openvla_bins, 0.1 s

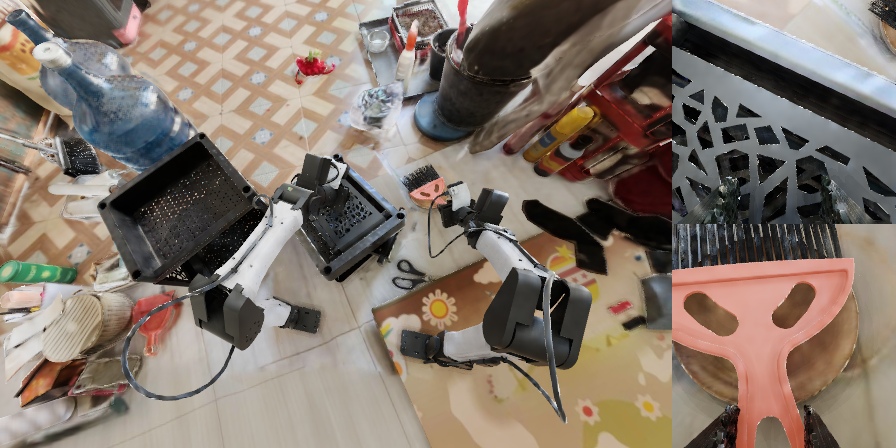R 371 -65 747, -10 -41 91, 94 -33 -4, 33. L 19 -93 679, 47 -15 87, 85 34 -41, 41. Camera 777, -10 -33 -94

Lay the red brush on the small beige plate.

128 128 128 128 128 128 0 128 128 128 128 128 128 109
